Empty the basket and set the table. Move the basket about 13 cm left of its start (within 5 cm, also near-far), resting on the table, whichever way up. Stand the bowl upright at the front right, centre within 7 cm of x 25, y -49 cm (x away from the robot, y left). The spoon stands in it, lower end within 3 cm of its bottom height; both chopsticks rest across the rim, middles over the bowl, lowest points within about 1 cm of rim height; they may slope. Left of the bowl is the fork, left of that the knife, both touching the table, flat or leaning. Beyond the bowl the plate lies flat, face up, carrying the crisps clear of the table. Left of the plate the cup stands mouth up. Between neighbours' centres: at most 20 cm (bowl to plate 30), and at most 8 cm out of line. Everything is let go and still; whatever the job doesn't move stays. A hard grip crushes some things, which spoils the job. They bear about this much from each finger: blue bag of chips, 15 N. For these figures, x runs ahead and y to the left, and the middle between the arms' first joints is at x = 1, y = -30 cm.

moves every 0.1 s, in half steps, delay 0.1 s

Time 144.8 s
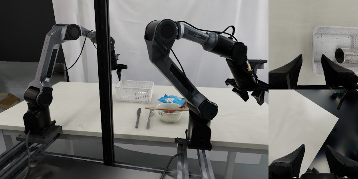C518 R611565416554582517543490410048 L473574525515595528598490482043

hold
L506516505
L513536511
L514550517
L512554521
L512548521
L511544519
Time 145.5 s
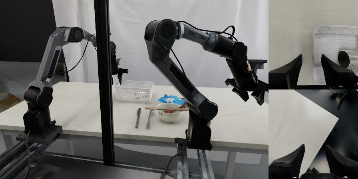C518 R611565416554582517543490410048 L474580526514595527598491482043

L508528514
L507514510
L505504507503500498460
L503500505503500498460
L502500503502500499471
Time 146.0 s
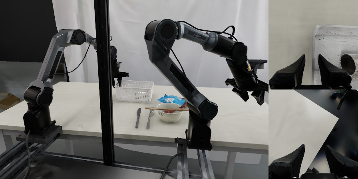C518 R611565416554582517543490410048 L475586528514595527598490482019

L502500503502500499491
hold
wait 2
L482488498503496500498
L463476492502490499498
L438478485500484500498
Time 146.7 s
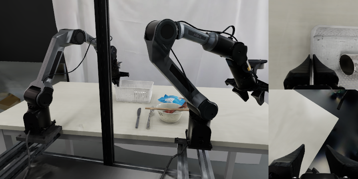C518 R611565416554582517543490410048 L474586528515595528598490482002

L417480488502476499498
L428480495504478499498
L427482498506476498498
L426482499508476497498
L432482497508478497498
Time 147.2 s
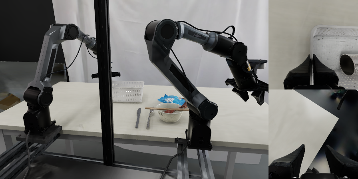C518 R611565416554582517543490410048 L460585524509596527600492495002

L433484499508478497498
L440484499508480497498
L446484500508482497498
L452484502508484497498
L472482505508490497498
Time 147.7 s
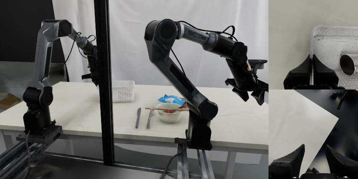C518 R611565416554582517543490410048 L448585521506596527599492507002

L479486508508492497498
L481490508509494499498
L480492507509492499498
L482492506506492498498
L481494504506492498498
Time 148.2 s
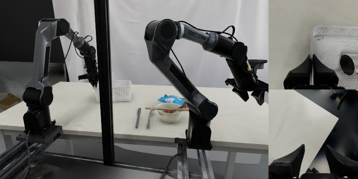C518 R611565416554582517543490410048 L443586521505596529599491512002

L480496502504494499498
L480498502504494499498
L484498502504494499498
L487496502
L491496501
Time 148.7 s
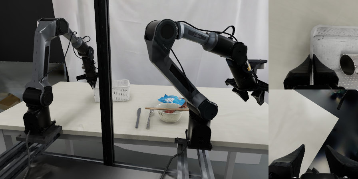C518 R611565416554582517543490410048 L440586521505595530598490515002

L491496501
L491496501
L493496500
L493496500
L493496500
L493496500
L493496500
L494496502
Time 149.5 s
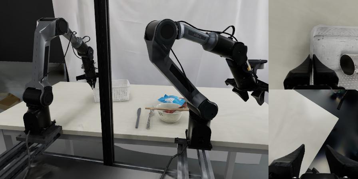C518 R611565416554582517543490410048 L440586521505595531598490516002

L497496502
L498496504
L500496503
L500496503
L500496503
L501496504
L501496504
L500498503
L500498503
L501496504
L501498504500500500534
L501498504500500500534
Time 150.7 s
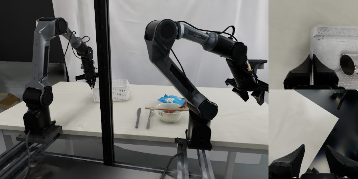C518 R611565416554582517543490410048 L439586521504595531598490517007

L502496503502500499524
L502496503500502500505
L502498503
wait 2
L501472492
L502446482
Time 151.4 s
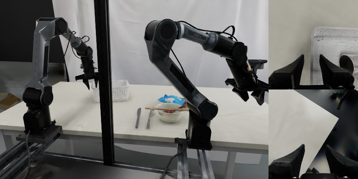C518 R611565416554582517543490410048 L439585521504595532598490517035

L519426474495506489500
L536418474488512477500
L575436481482520458521
L606456486476526446521
L629480491476530439527
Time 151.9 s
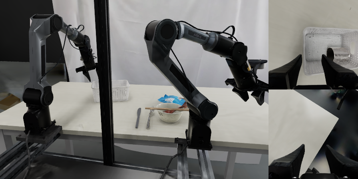C518 R611565416554582517543490410048 L445571519520594527596476513050

L637498493473532435517
L624516495473532438508
L611524494474530440500
L573520495484520460500
L540510494491512477500
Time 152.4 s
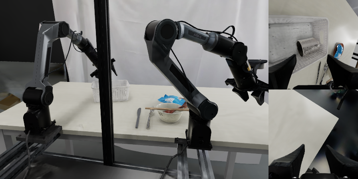C518 R611565416554582517543490410048 L469572519559580507580441504071

L517502493496508491500
L508498494498506494500
L505500494498504497500
L507502493498504497500
L507502493496504498500
